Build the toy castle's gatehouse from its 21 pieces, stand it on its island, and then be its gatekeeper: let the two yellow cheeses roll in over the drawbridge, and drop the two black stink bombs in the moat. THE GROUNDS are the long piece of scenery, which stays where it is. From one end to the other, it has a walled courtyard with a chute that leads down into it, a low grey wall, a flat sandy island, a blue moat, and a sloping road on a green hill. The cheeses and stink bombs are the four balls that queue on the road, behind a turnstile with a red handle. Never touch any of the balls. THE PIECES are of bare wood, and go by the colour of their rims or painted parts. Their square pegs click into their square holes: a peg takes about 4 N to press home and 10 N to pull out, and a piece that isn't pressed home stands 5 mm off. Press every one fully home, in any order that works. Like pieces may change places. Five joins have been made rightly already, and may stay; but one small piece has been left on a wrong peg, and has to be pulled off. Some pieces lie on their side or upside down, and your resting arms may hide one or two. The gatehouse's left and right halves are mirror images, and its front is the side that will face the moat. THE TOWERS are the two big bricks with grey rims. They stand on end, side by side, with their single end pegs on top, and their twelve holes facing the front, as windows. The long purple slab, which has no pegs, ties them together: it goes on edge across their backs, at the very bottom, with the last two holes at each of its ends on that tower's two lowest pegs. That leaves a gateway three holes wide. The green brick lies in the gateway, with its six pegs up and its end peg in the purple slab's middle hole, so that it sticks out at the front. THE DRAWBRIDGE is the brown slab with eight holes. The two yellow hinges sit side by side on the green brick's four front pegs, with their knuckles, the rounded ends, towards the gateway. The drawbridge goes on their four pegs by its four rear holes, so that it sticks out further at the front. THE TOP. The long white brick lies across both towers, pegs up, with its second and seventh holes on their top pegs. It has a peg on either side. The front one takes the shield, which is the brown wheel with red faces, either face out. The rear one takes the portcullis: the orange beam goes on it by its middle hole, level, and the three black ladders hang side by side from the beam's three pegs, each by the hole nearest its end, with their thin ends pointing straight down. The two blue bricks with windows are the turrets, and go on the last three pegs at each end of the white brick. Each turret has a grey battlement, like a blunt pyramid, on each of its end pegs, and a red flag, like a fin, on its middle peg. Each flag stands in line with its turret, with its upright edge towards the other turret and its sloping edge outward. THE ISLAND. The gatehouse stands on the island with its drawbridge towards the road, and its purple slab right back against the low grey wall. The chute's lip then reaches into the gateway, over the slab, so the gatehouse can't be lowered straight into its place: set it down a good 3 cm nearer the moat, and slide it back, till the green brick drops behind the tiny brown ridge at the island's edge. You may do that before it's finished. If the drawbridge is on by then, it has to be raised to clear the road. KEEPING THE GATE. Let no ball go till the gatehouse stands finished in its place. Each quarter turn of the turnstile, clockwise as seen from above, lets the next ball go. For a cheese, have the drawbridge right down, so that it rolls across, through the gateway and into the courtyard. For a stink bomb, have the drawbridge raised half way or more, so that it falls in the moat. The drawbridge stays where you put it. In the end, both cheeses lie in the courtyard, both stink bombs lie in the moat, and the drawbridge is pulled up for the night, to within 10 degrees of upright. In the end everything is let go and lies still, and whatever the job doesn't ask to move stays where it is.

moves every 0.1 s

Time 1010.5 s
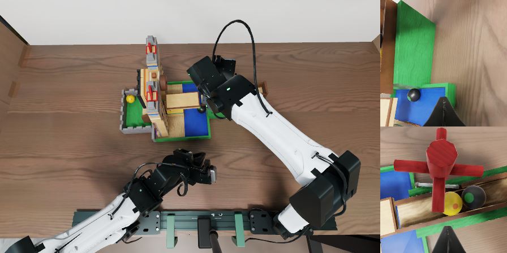C570 R523652343520578559598489481000 L507668294565551557511567427000

R509492498
R509491497
R509490497
R509490497
R509491497
R509491497
R508491498
R508491498
R508490498
R508490498
R508490498
R508490498
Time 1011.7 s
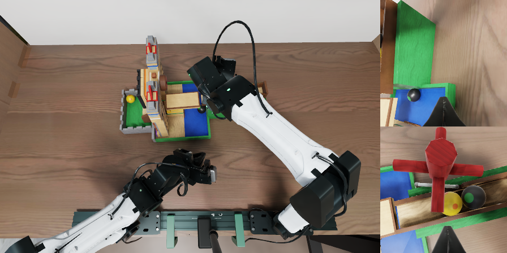C570 R524652343520578559598489481000 L507668294565551557511567427000

R508490498
R507492498
R505496499
R503500499
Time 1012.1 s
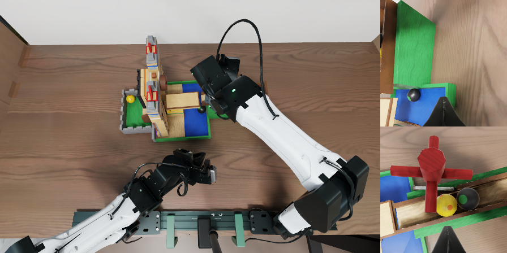C570 R525649342520577560598490480000 L507668294565551557511567427000

R502502499
hold
hold
hold
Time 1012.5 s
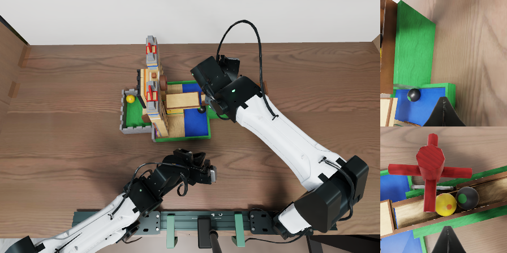C570 R525650342520577560598490480000 L507668294565551557511567427000

hold
hold
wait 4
R501504504
R503507507
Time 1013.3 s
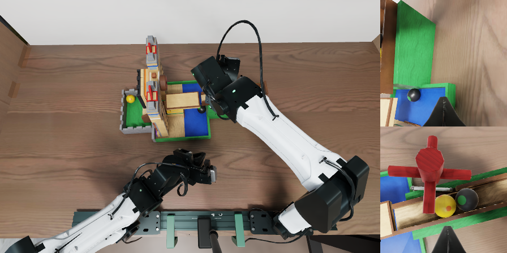C570 R526650343520577561598490480000 L507668294565551557511567427000

R505513510
R505518511
R503520509497500499500
R501521507496499498500
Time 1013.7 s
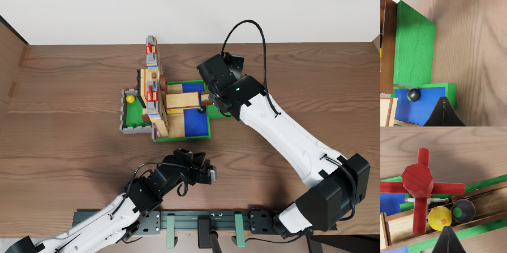C570 R528650346521575563597491478000 L507668294565551557511567427000

R493523506496499498500
R488526505495499498500
R482524503495499499500
R478517504497499499500
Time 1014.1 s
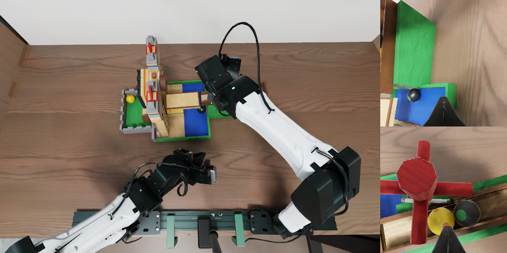C570 R528655347522576561597488479000 L507668294565551557511567427000

R474509506
R472504509
R474502513
R474503515
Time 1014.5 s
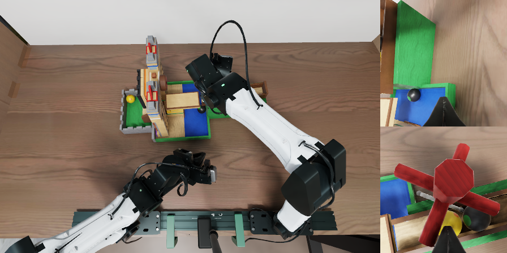C570 R523656349523576560597487480000 L507668294565551557511567427000

R476504516
R478504517
R482504519
R485504521
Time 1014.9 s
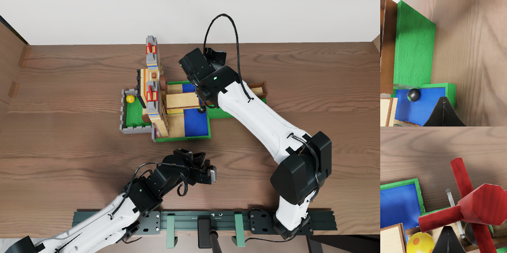C570 R519656354522576561597487480000 L507668294565551557511567427000

R488504516
R489504514
R491504514
R492504513
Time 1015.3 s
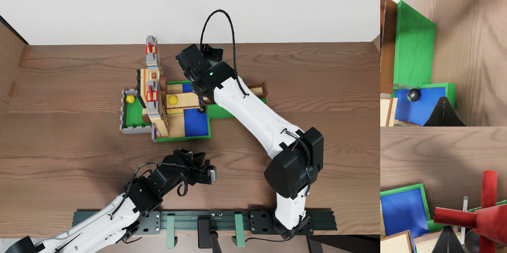C570 R517656357522576561597488480000 L507668294565551557511567427000

R494505510
R495505507
R495505507
R494506504
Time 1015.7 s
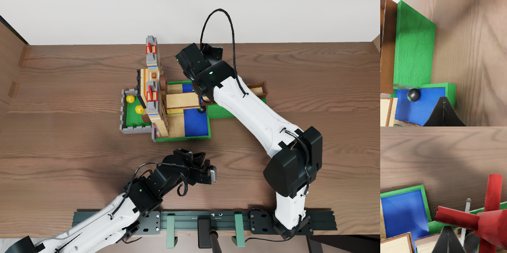C570 R517656357522576561597488480000 L507668294565551557511567427000

R494508501
R494509498
R494510495
R495510492
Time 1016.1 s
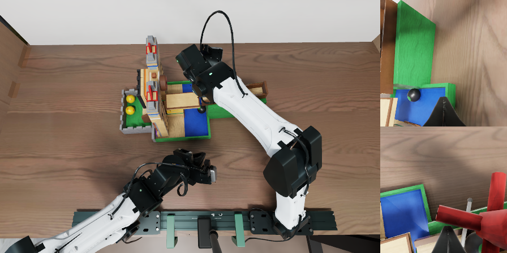C570 R517658357522576561597487480000 L507668294565551557511567427000

R496508492
R494502494
R493497495
R493496496501501503500
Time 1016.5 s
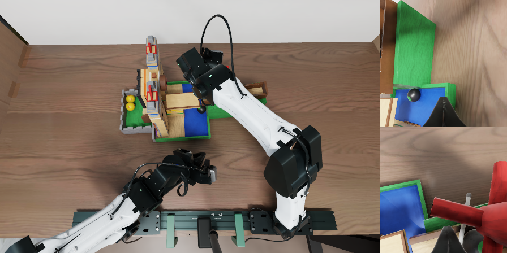C570 R517660356523577560597486480000 L507668294565551557511567427000

R493497496501501503500
R493497496
R493497496
R493497496
R493497496
R493498496
R493497496
R493497496
R493497496
R493497496
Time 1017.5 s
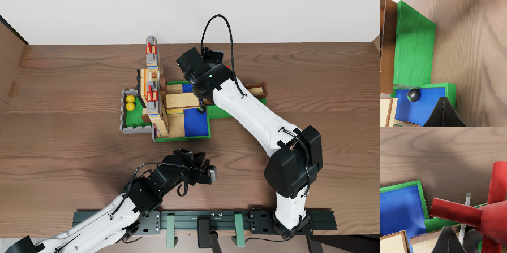C570 R517659356523577560597487479000 L507668294565551557511567427000

R493497496
R494498497
R496499498
hold
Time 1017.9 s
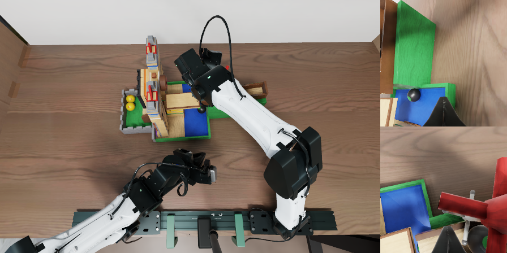C570 R516659355522577560597489479000 L507668294565551557511567427000

hold
hold
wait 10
R498493496 L500501505500497502500
R496487491 L500502510500495504500
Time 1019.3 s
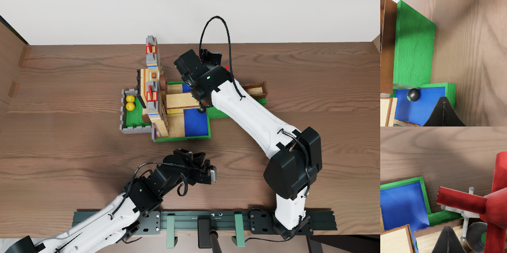C570 R516659354523578559597487479000 L507669295564552557511567427000

R494473487500499501500 L499503518500490507500
R492458487 L500500525501486508500
R503453489501499504500 L500498529502484508500
R515456490500499506500 L499499529503483509500
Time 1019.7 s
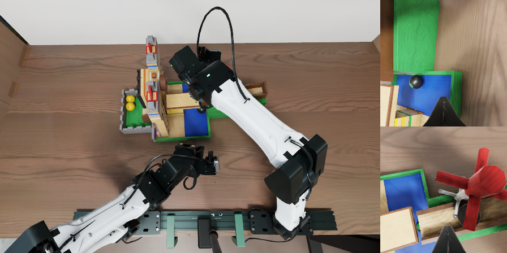C570 R515649348522579557597486482000 L506672302551558564513568428000

R522464490497498506500 L499499527503484509500
R529472490495497506500 L499499526504484509500
R533478489494495506500 L499499526505485509500
R534482487493494506500 L498500525505485509500
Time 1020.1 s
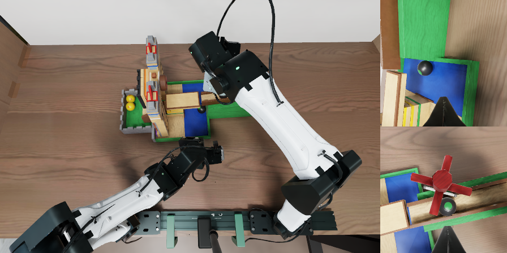C570 R525638344516582555598493482000 L506674309535561571515571432000

R535490481491492506500 L498500524506485510500
R534498478491491506500 L499500524506485510500
R532503476490491506500 L499500524507485510500
R530503474491490507500 L498501524507485510500
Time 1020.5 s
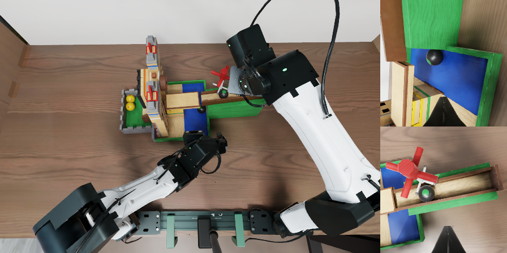C570 R537632337507586551599500487000 L505676317517561578516576437000

R529504472493490507500 L498501523508485511500
R527505472494489507500 L499501522508486510500
R525505472496489507500 L498503525509485511500
R521507474497490507500 L498505525510485512500
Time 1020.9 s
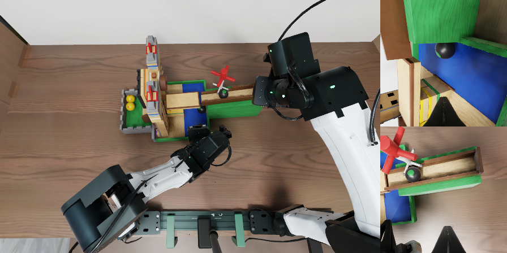C570 R548630327497588548599508492000 L504679324499557582513582444000

R515508480497491506500 L498504521509487510500
R510508488498493504500 L497503520508490507500
R507510493498494502500 L498500520508492505500
R506511495498495500500 L499501519506494504500
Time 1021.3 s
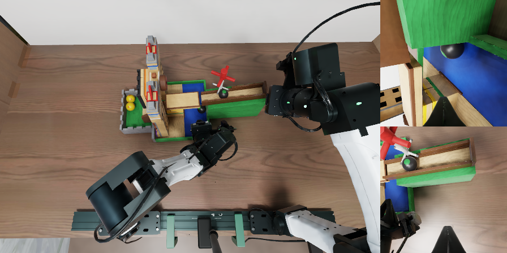C570 R552630321492587548599511496000 L504682329488551585512586450000

R506509496499496500500 L497503517505495505500
R506508498 L496502515504496504500
R504508500 L497501513503497504500
R502509501 L498501513502498503500
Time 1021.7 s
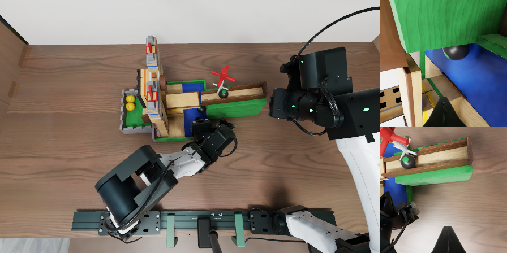C570 R554629320491587549599512497000 L503684332484549586511587453000

R501510502 L499501513
R501510502 L499502513
R501510502 L500502511
R501510502 L501501509
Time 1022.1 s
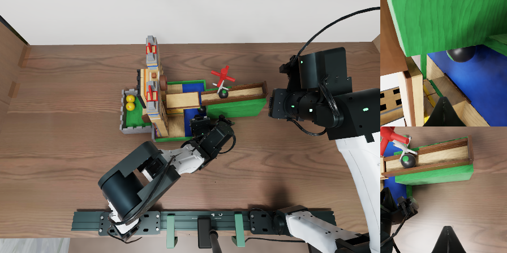C570 R554630320491587549599512498000 L502685335483548586511588453000

R501509502 L502500506
R501509503 L503500505
R501509503 L503500505
R501509502 L503500505
R501509502 L503500505
R501509503 L503500505
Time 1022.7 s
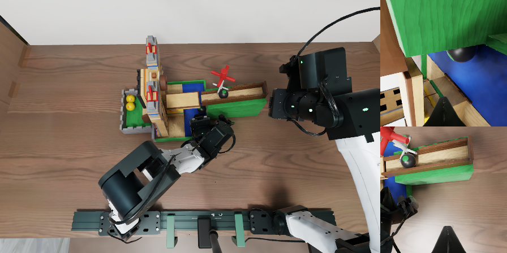C570 R554630320491587549599512498000 L502685335483548586510588453000

R501509503 L503500505
R501509503 L502500504
R502509502 L501499502
R501509503
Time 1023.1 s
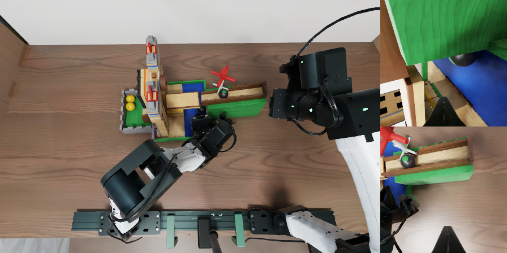C570 R554630320491587549599512498000 L503685336483547586510588454000

R501508502
R500507502
R500507502
R501507502
R501507502
R500507502
R500507502
R501507502
R500507502
R500507502
R501507502
R501507502
R501507502
R500507502
R500507502 L499503505
R500507501 L498505509
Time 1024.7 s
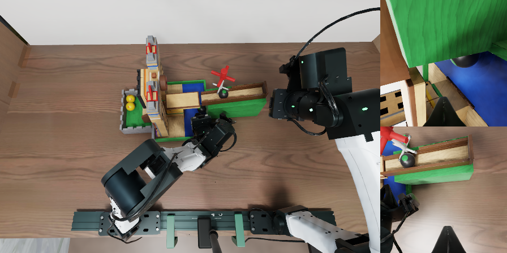C570 R554630320491587549599512498000 L503685337482547586510588454000

R500506501 L496508514
R500506501 L496509517
R500505502 L498508515
R500505501 L500508512
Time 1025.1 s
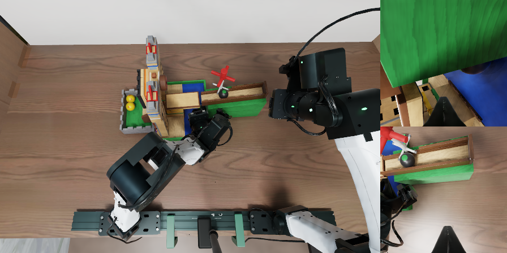C570 R554631320491587549599512498000 L500687342480546586510589455000

R500505501 L503500510500502499500
R500505502 L503493509
R500505501 L503489506503501496500
R500505501 L502488503506500495500
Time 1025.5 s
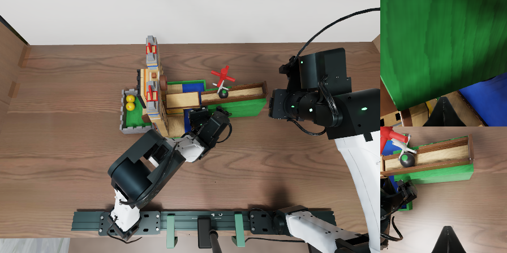C570 R554631320491587549599512498000 L501687345481545587511589456000

R500505502 L502485502508499493500
R500505502 L499486499509498494500
R500505501 L496488496508497495500
R500505501 L495487495509496495500
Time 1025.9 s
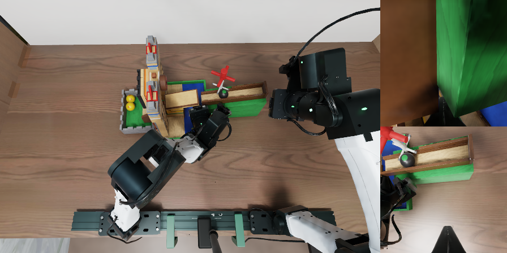C570 R554631320491587548599512498000 L501683347483538591518592465000

R500505501 L494487494509496496500
R500505502 L493486494509496496500
R500505502 L491482493505497498500
R500505501 L489476492
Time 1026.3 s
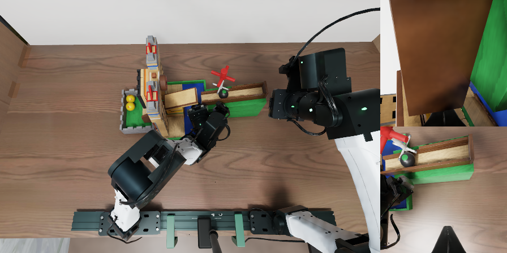C570 R554631320490587548599512499000 L500680347481532593522593472000

R500505502 L486469491
R500505502 L484463492503500498500
R501504502 L481463493503500498500
R501505501 L478467495
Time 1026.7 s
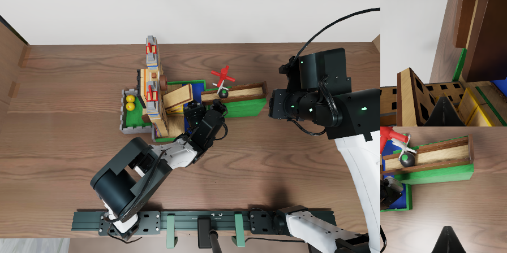C570 R554631320490587548599512499000 L496671345480532593522594473000

R500505501 L479472495501499499500
R500505501 L480476495501498499500
R500504502 L484482496500495500500
R500504501 L486488496500493500500
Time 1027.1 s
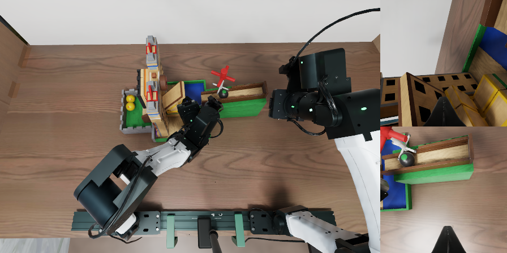C570 R554631320490587548599512499000 L492667344477533591520594471000

R500504501 L488488497501490500500
R500504501 L491483500503489498500
R500504501 L492482500504488498500
R500504501 L493483500505488498500
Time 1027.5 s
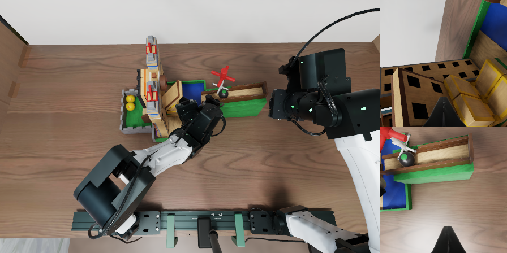C570 R554631320490587548599512499000 L489666344468535588518593469000

R500503501 L495485500505488498500
R500503501 L495488500504488498500
R500502501 L495489500504488498500
R500502501 L496489499505489498500
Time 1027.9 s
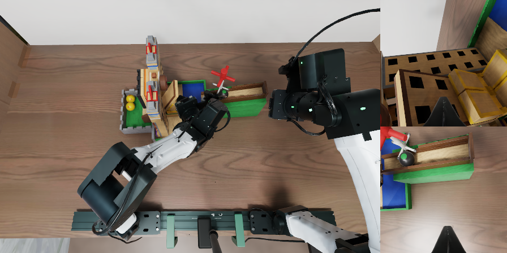C570 R554631320490587548599512499000 L486664344457536583519593470000

R500502501 L497489499506489498500
R500502501 L497489498506490499500
R500502501 L498490498505491499500
R500502501 L498491498505491499500
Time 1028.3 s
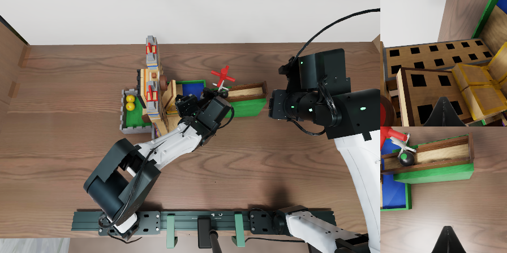C570 R554632320490587548599512499000 L485663344449535579518594470000

R500502501 L499492499505492498500
L500493499505492498500
L499492499505492498500
L499492499506492498500
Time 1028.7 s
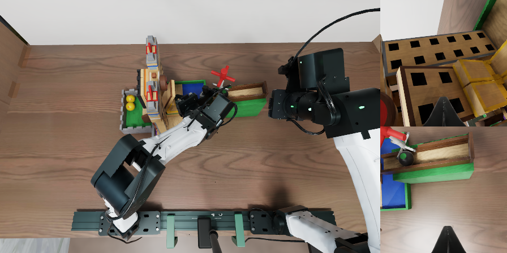C570 R554632321490588547599512499000 L484663344443535574519594470000

L499491498507493498500
L499491498507493499500
L497490498506493499500
L495490498506494499500
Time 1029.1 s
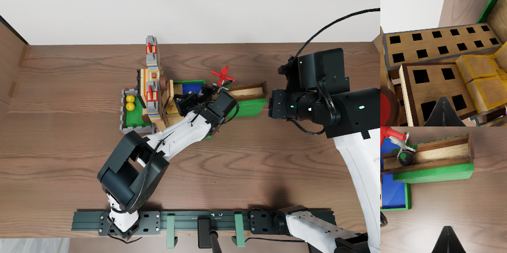C570 R554632321490588547599512499000 L483662344438534571519594471000

L489489498507496498500
L484490497506497499500
L483491496504498500500
L479491493
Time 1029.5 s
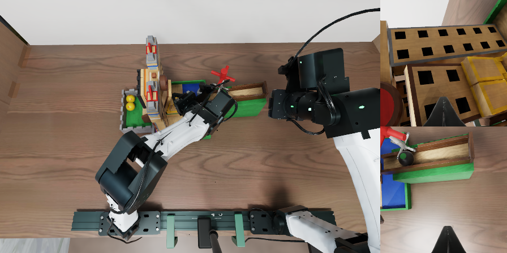C570 R554632321490588547599512499000 L481661344438532571522595476000

L480490493
L482491493
L487492493
L490493494
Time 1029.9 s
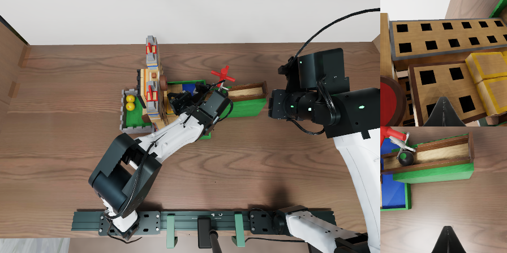C570 R554632321490588547599512499000 L478660344437532571521595476000

L491493494
L491494494
L494494494
L498494495
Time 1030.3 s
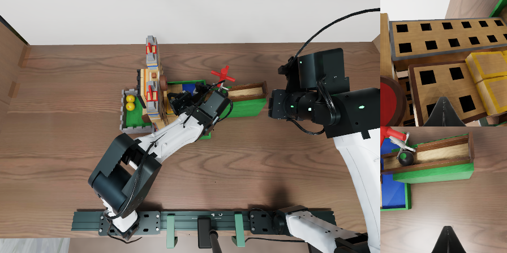C570 R554632321490588547599512499000 L478660344437532571520595476000

L500495495
L504494496
L506494498503499498500
L505495499504499498500
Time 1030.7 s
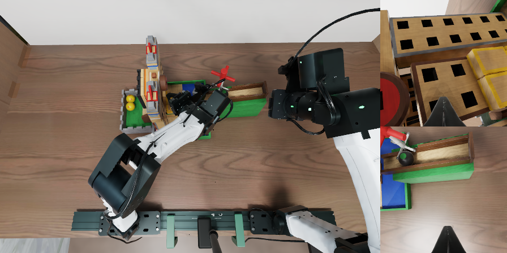C570 R554632321490588547599512499000 L478659344436532570520595475000

L505498499503500498500
L504499498
L504499498
L504499498
L504499498
L504499498
L504499498
L507498494
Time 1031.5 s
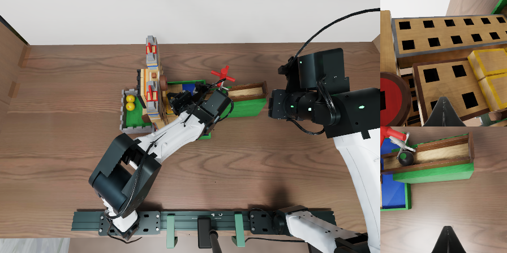C570 R554632321490588547599512499000 L478659343436532570520595476000

L509496491
L513493486
L517490485503499498500
L525498482501499495500
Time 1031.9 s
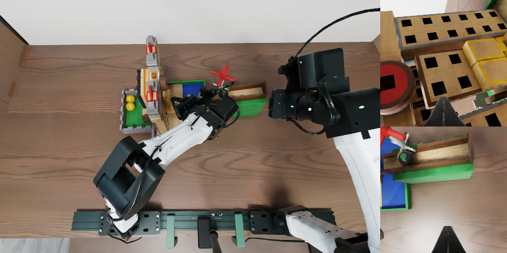C570 R554632321490588547599512499000 L482657338436532570516594471000

L530507480499499491500
L524510486501499489500
L520517482496497485500
L517522475489496484500
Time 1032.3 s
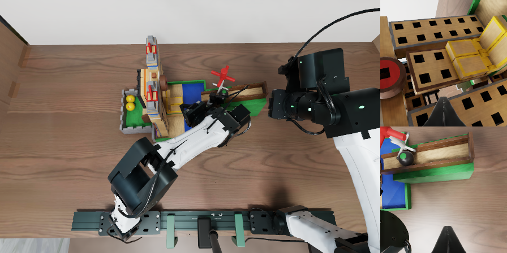C570 R554632321490588547599512499000 L490659332438539568522592467000

L515520479490497486500
L513521475488495484500
L508521469484493484500
L506519462482490482500
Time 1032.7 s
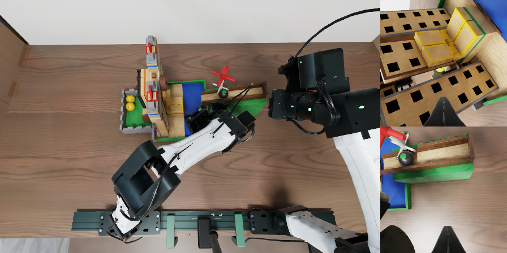C570 R554632321490588547599512499000 L492665324441555559534583457000

L505516459481489480500
L503510457482488479500
L501503455482487478500
L498497453482487478500
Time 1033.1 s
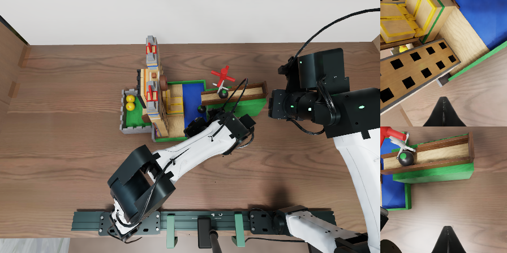C570 R554632321490588547599512499000 L493668312447574542552567448000

L496498451480487479500
L493498448479487481500
L491498447478488482500
L490496447478488481500
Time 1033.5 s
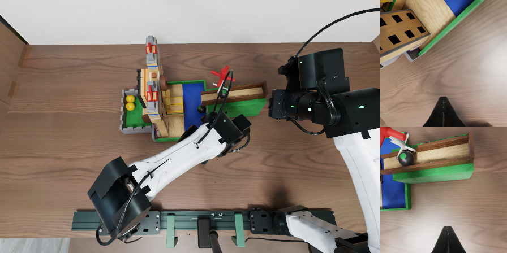C570 R554632321490588547599512499000 L492665299458588522568546444000

L490493447478489480500
L488490448478489480500
L488489449479491479500
R494502506500502498500 L487487449480494478500
